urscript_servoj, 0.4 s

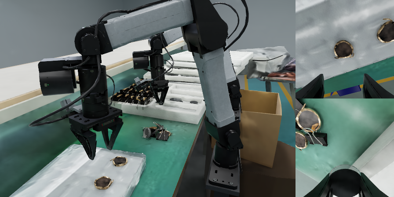R joints 28 110 84 -67 -14 -4, 285 -33 91, -15 18 -97, 50 -83 -24, 34. L joints 37 107 91 -75 0 57, 275 441 131, -2 0 -100, -34 -94 0, 50. Camera 1 836 411, 34 -88 -32, -93 -36 -1
servoj([0.4850, 1.9122, 1.4704, -1.1770, -0.2375, -0.0656]) # right
rq_move(168) # right
servoj([0.6493, 1.8676, 1.5881, -1.3027, -0.0083, 0.9983]) # left
rq_move(125) # left

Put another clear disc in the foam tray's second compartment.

servoj([0.3542, 1.8147, 1.3375, -1.1445, -0.1491, -0.1977]) # right
rq_move(181) # right
rq_move(128) # left
